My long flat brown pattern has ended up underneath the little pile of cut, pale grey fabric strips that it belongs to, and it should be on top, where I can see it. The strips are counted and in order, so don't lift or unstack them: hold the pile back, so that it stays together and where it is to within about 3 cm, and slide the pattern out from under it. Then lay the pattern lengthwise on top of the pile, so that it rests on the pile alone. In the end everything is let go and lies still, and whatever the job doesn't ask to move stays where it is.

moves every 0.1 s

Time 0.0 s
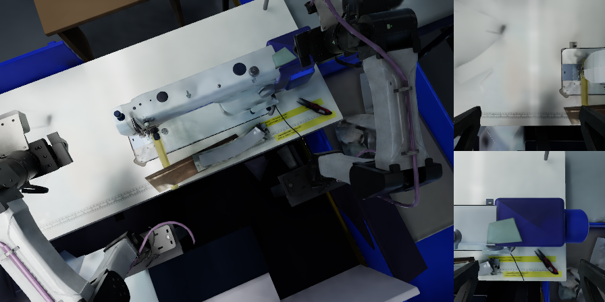C579 R552658343480588544592501539090 L400660278482589542592501538090

R499500493500500500490 L507502497498504501500
R497501487500500500490 L514504494497507501500
R494503473500500500483 L527510488493515503500
R490504462501500500488 L539512483490521504500
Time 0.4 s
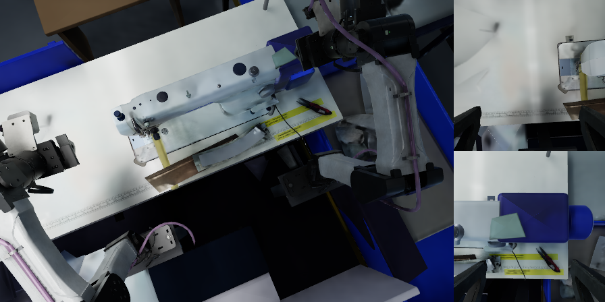C579 R550659339480588543592501540073 L405662277485590540595503530090

R486509452501500500483 L551516479487527505500
R485515449500501500489 L557519477485530506500
R484525451499502500483 L559525478483532507495
R484531456499504499489 L557528480482532507495
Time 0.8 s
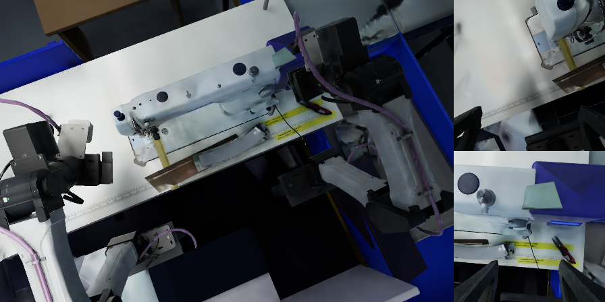C579 R543665321477588542589502546052 L425668273493595532599509494087

R483537464500506499483 L553531484481531508500
R482538472502507500489 L550533487482530509500
R483540480503509501483 L547537492482529509500
R483541485504510502489 L545540495482528509500
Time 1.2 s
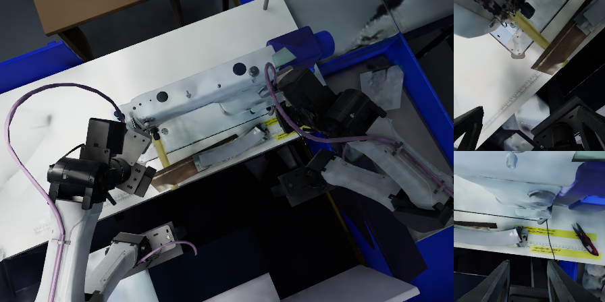C579 R536680308478590538587500549031 L445679271496599516588511454085

R482543491505510503483 L542543501483528509495
R481545494506509504489 L540544505485529508495
R481546498506509504494 L536548508486530507500
R480545500506507505500 L534550511486532506500
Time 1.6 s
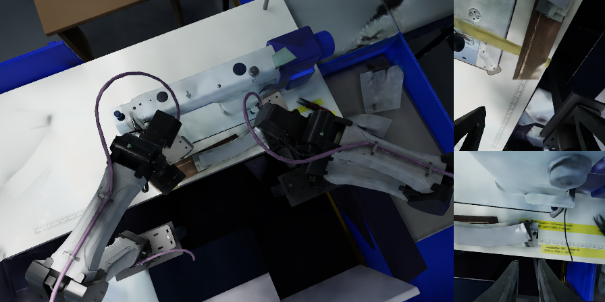C579 R531697302481590539588498547018 L459695272491600500568506427081

R479546504506507506500 L530556513487530506500
R479548506505506506500 L528560515489528505500
R480543508505505506500 L521561514493519503500
R481537509505504506500 L515559515497511501500
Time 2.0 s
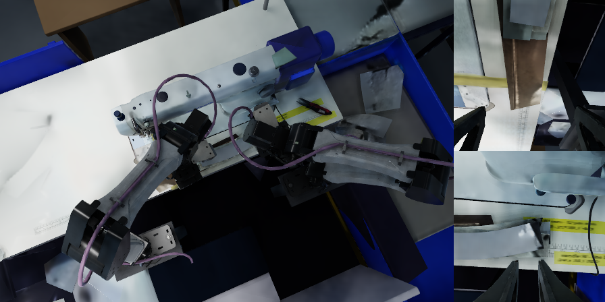C579 R528715302483590539589497545018 L468715276485598490548499412081

R482526509506503507500 L509547513500505500500
R484518509506502507500 L506538512501503499500
R488510508505502506500 L503525509
R491506508504502504500 L501517505
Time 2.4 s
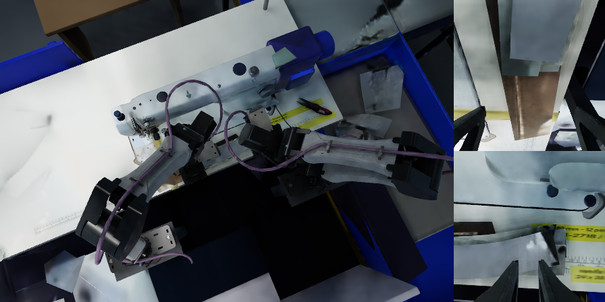C579 R524722303480589541590500544018 L470726280486599492545500411081

R495502506504501502500 L499509500
R499501505503501501500 L498505497
R502501504503501500500 L496503495497501502500
R503501503503501499500 L495503493497500502500
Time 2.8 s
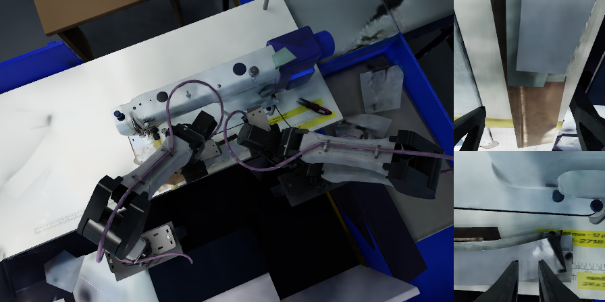C579 R522723303478588542590502544018 L471728281487599495545501411081

R504500503503501499500 L495503492496500503500
R504500503503501499500 L495503492496500503500
R504500503 L495502493496500503500
R502500502 L496501494497500502500
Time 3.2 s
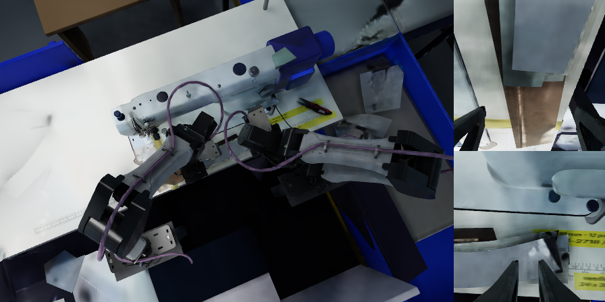C579 R523723304479588544590500543018 L470729280486599493545500411081

L497499496
L498499498
hold
hold
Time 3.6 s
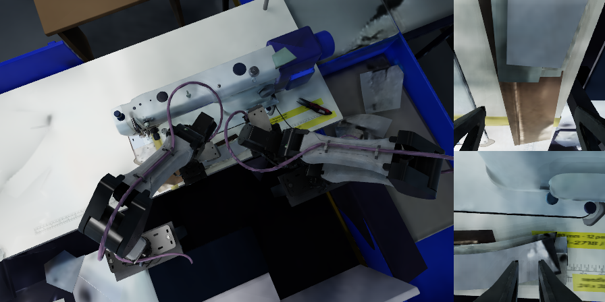C579 R523723304479587545590500543018 L470728279485598491545499411081

hold
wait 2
R500504499 L500504501
R500507499 L499508501500499500500
R499510499 L499512501
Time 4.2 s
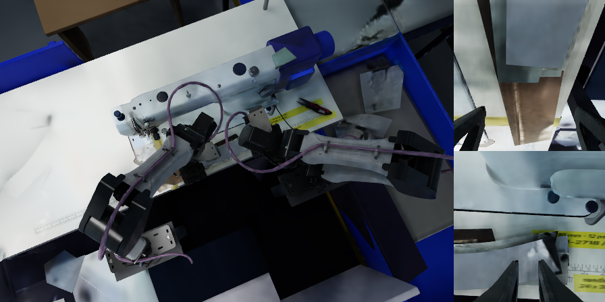C579 R523724304479587545590500543018 L470729279485598491545498411081

R499511499 L499514501
R498509500 L500511502
R498506500 L501508504
R498503501 L501505504
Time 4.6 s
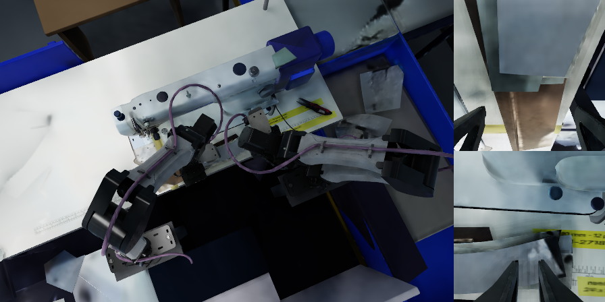C579 R523726304479587544590500544018 L469732279484598490545498411081

R499502501 L500504503
R500502500 L500503502
R501502500 L499503502
R501502500 L499503502
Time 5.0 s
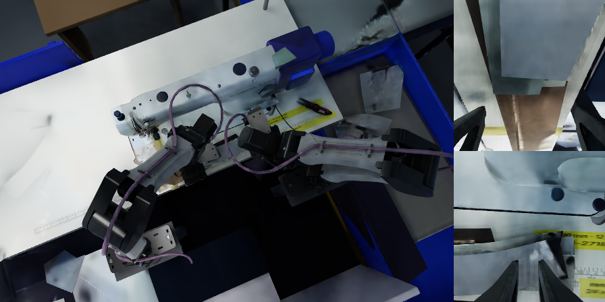C579 R523726304478587545590500543018 L470732279485598491545498411081

R501502500 L499502501
L499502501
hold
hold
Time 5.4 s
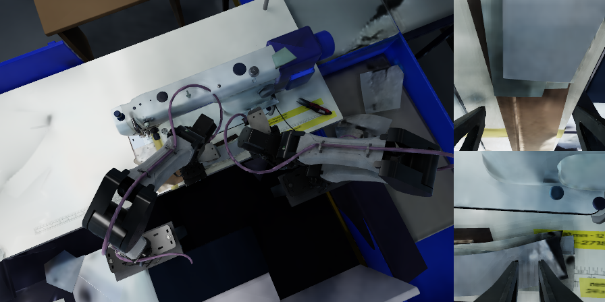C579 R523727304479587544590500543018 L469733279485598491545499411081

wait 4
R500501500
hold
hold
hold
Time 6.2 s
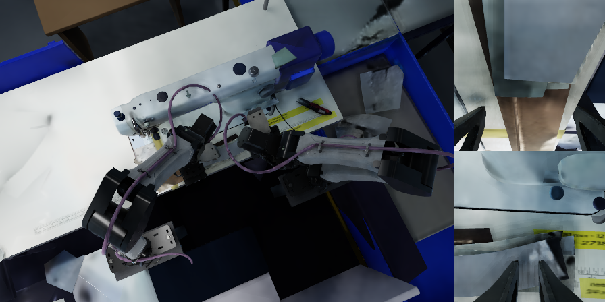C579 R523727304479587544590500543018 L469733279485598491545499411081

R500507500
R500509500
R500509500
R499504500
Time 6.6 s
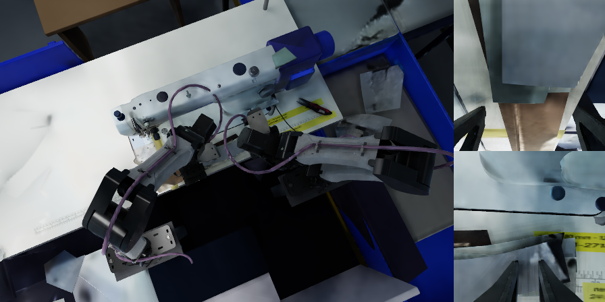C579 R523728304478586546590500543017 L469733279485598491545499411081

R501505498
R502505497
R503505497
R504505497497500498500
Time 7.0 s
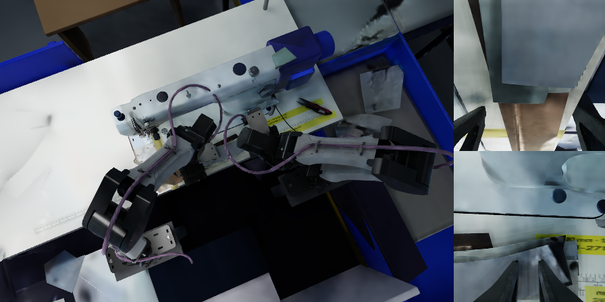C579 R522728305478586546591501542017 L469733279485598491545499411081

R504505496497500498500
R504505496497500498500
R504505496497500498500
R504505497498499498500
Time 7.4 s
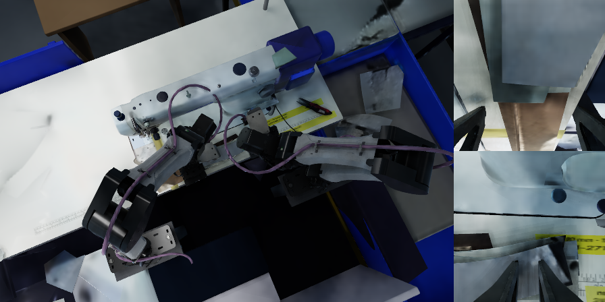C579 R522728305478586546591501542017 L469733279485598491545499411081

R504504497498499498500
R504504496498499498500
R504504496498499498500
R504504496498499498500
R504504496498499498500
R504503496498499498500
R504503497498499498500 L500502499501500500500
R504503497498499498500 L501506499
R504503497498499498500 L501508500
R504503496498499498500 L503508503
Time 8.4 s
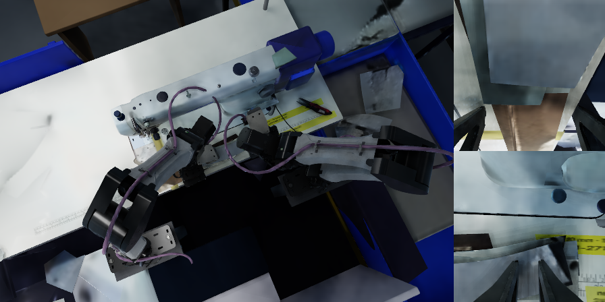C579 R522728305478586546591501542017 L469734278484598490546498411081

R504502496498499498500 L504507504
R504502497498499498500 L504507504
R504502497498499498500 L504507503
R503502497498499498500 L504507503
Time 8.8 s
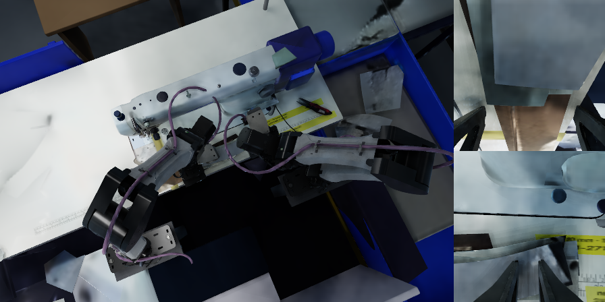C579 R522728305478586546591501542017 L468734278484598491546499411081

R503501497498499498500 L504507502501501498468
R503501497 L504507502501501498468
R503501497 L504507501501500498482
R503500497 L504507501501501498487
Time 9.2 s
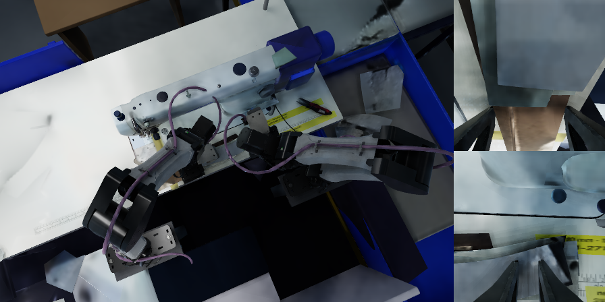C579 R522728305478586546591501542017 L468734279483598492546500411062

R503501497 L504507501501501498487
R503501498 L504507501501501498487
R502501499 L504507501
R502500499 L504506501
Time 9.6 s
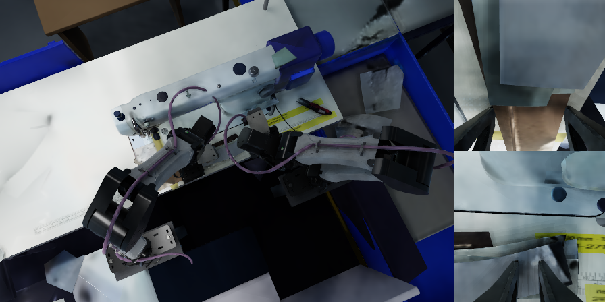C579 R522728304478586546591501542017 L468734279483598492546500411062

L504505501
L504505501
L500500500500500500490
hold
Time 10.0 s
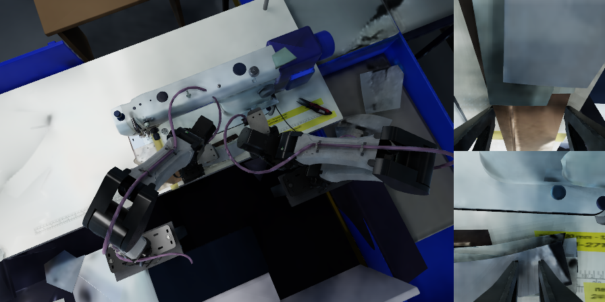C579 R523728304479587545590500543017 L468734279483598492546500411062

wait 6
L498500498
L496499496
L490499491500499500490
R500499500 L484500486500498500490
L476500478499496500490
L470500472499494501490
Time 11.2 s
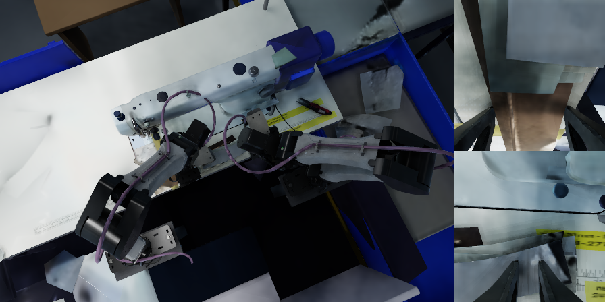C579 R523729304478587544590501543017 L465734276486599493549500413062

R500498502 L466500468498493502490
R500498502 L465499466498493503490
R499498502 L464499467498494503490
R499499502 L464499468498495503490
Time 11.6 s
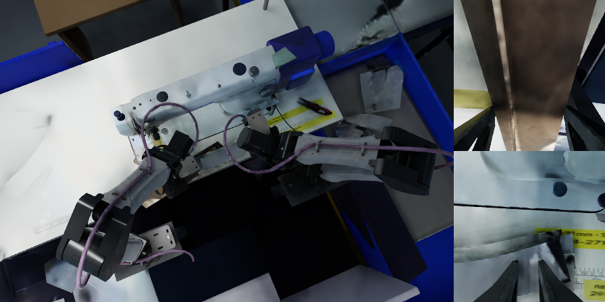C579 R523729303479588544590500543017 L455734267487599492556500417062

R498498502 L462499472498498503490
R498498503 L462499475498500502490
R498498503 L461499477498502502490
R498497502 L462499478498504502490
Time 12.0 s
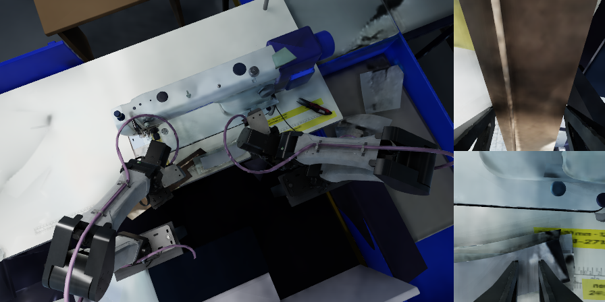C579 R523729303479588544590500543017 L443734259487599490560500420062

R497498502 L463499479499505501490
R497497502 L464498480499506501490
R497497502 L469498482499506501490
R497498502 L475498486500507501490
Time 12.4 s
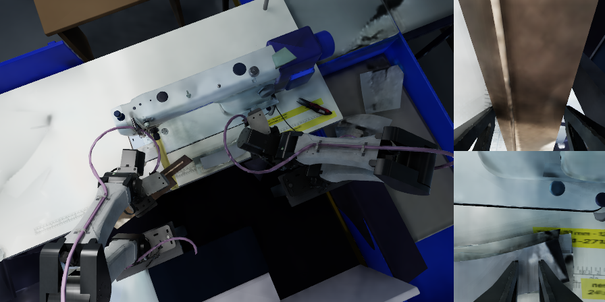C579 R524729303480588544590499543017 L432734253487598489562500421062

R496498502 L483499491500508501490
R497499502 L488498494500507501490
R498500501 L493498498500506500490
R498500502 L496498499500505500490
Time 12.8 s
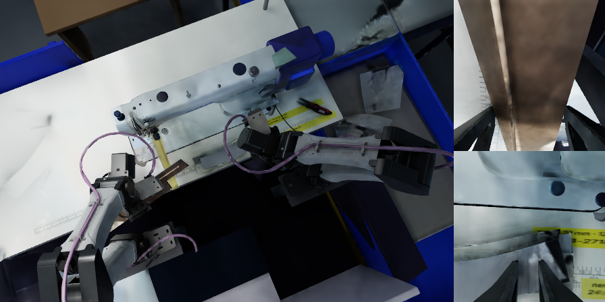C579 R524729303480588544590499543017 L429734251487598489559499419062

R498500502 L497499500501504501490
R498501502 L498499500501503501490
R497501501
R497501501
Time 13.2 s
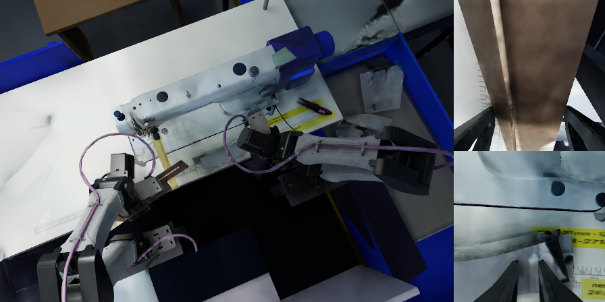C579 R523729303480588544590499543017 L429734251486598489558499418062

R498501501
R499501501
hold
L500498501
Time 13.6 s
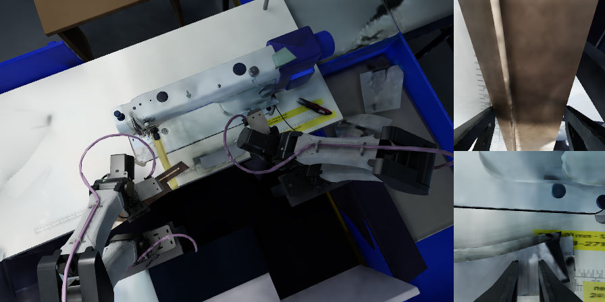C579 R523729304479587545590500543017 L428734251486598489557499418062

L500499501
hold
hold
R500501499
R501495499 L501495501
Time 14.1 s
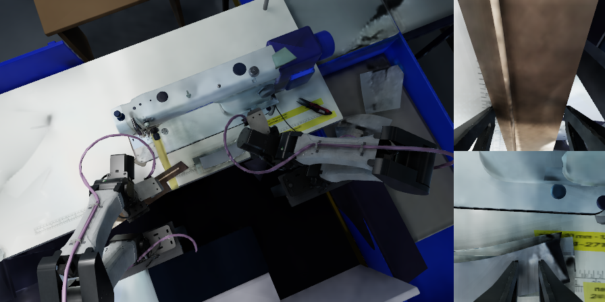C579 R523729304479587545590500543017 L428734251485598490557500418062

R501489499 L501490502
R504473499 L501478505
R506458500 L502468509
R511438505 L516465517
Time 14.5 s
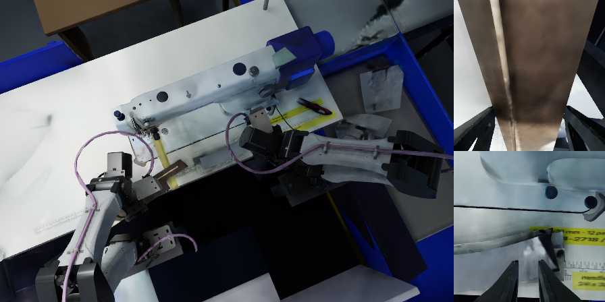C579 R524722304479587545590500543017 L428728252485598491556501417062

R519428508 L530469519
R534429511 L548481520
R543434511498497496500 L556490521497496499490
R551442513497496494500 L561497523498494499490
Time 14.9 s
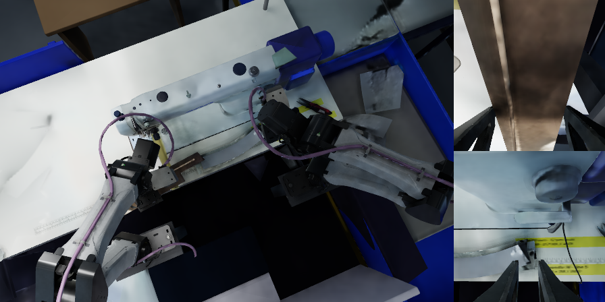C579 R533699311478585548593503536017 L442722260483598491550501413062

R552446514497493494500 L563498526499492498490
R545455514497490496500 L565498529501493498490
R537461512498487498500 L565498531501494498490
R523471508499484499500 L565499531501496498490
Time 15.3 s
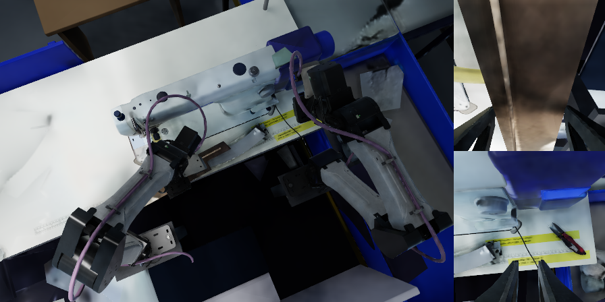C579 R552686319485587547596500530017 L462722269483598491549501413062

R512476506500484500500 L564499531500497499490
R502481504501485501500 L563500530499498499490
R499483503502488502500 L562501530499499499490
R496484502504491503500 L556502527
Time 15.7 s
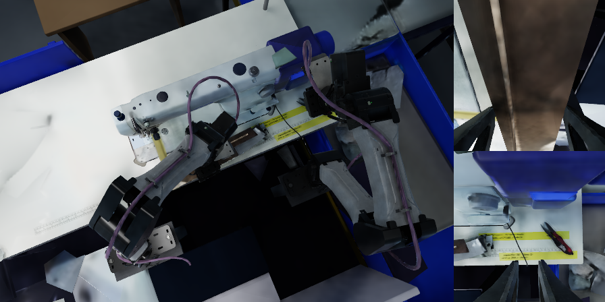C579 R556684321483589543593500538017 L483722281483598493548502412062

R495485501504493503500 L550502523
R494485501504495503500 L540503517497498500490
R494485501504496503500 L532505512497498501490
R495485502505497503500 L521509505497498501490
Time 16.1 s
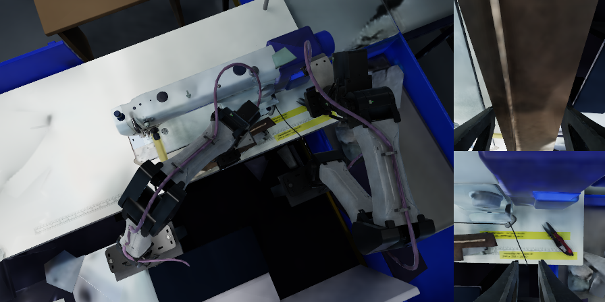C579 R556684320481589542591500541017 L495723288484599494548502412062

R495485502505497503500 L515513501497498501490
R496488502504498502500 L509514498497498501490
R497493501 L507513499
R499497500 L507511499
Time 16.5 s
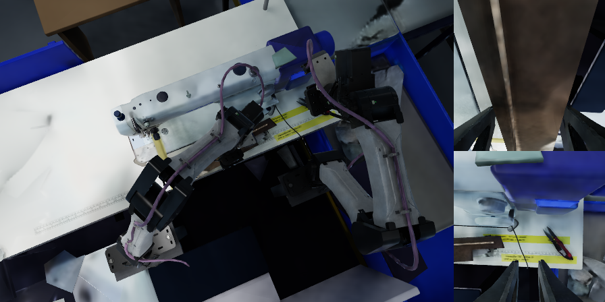C579 R555681321479587544591501543017 L496725288482598492549501413062

L508510500
L508511500
L508511500
L507511500
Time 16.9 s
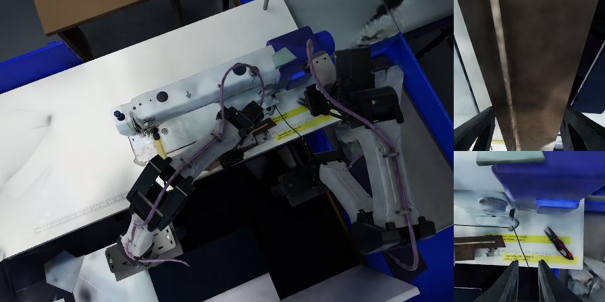C579 R554681321478587544590501543017 L496726289482598492549502413062

L507510499
L507509499
L506509498
L506509498
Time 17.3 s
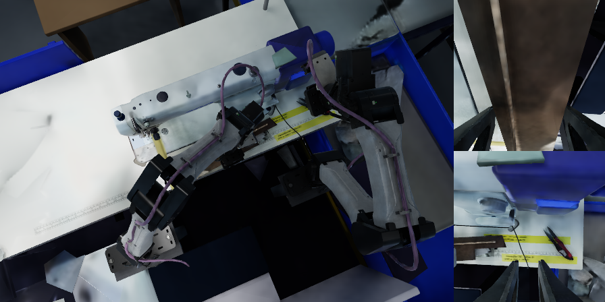C579 R554681321478587544590501543017 L497727288482598492549501413062

L506508499
L504504499
L503501501
hold
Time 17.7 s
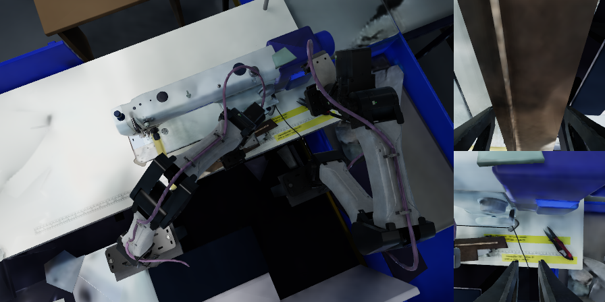C579 R554681321478587544590501543017 L498728288483598491550500413062

hold
hold
hold
hold
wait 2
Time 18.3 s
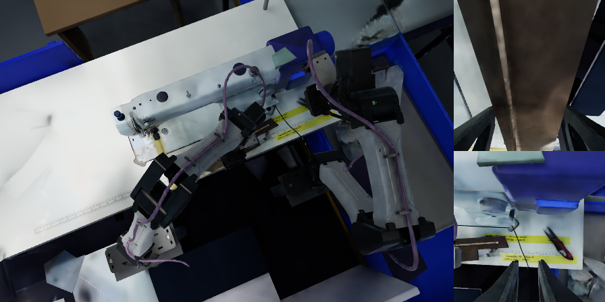C579 R554681321478587544590501543017 L498729288483598491550500413062

L499499500500500500519
L499499500500500500519
L499499500500500500514
hold
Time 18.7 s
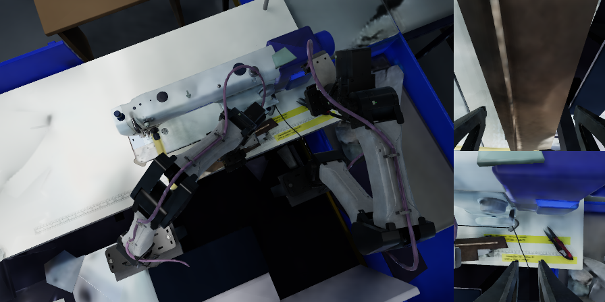C579 R554681321478587544590501543017 L498729288483598491550500413080

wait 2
L499493499500500500510
L500487499500500500510
L500473498500500500506
L501459497
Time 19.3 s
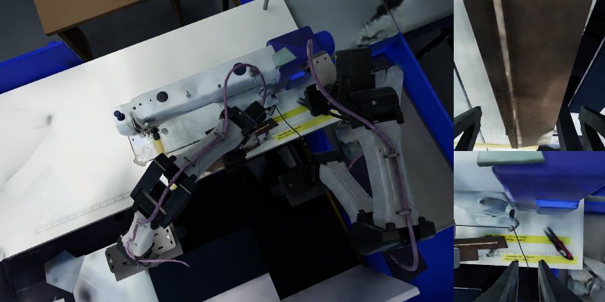C579 R554681321478587544590501543017 L498726288483598490550500413089

L501445495
L500434493
L499431492
L496435490
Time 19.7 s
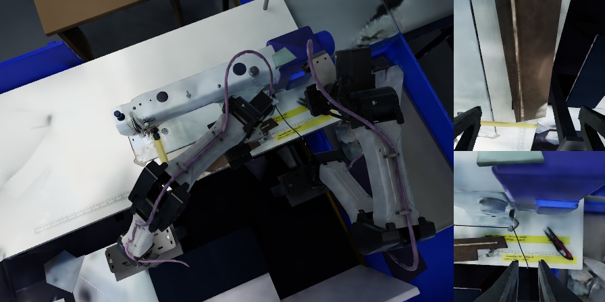C579 R555681321479587544590501543017 L501711290484598492549501413089

L493449488
L492461487
L493473489
L495481491
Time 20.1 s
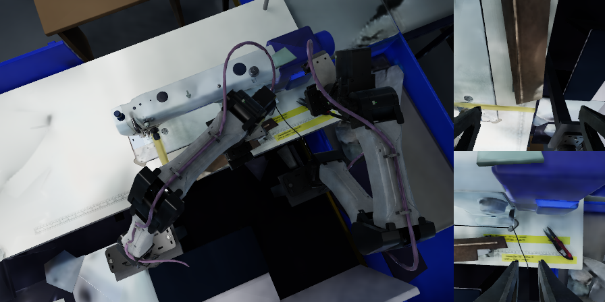C579 R555681321479587544590501543017 L500702288482598490549500413089

L496486494
L498487495
L499488497
L499488497
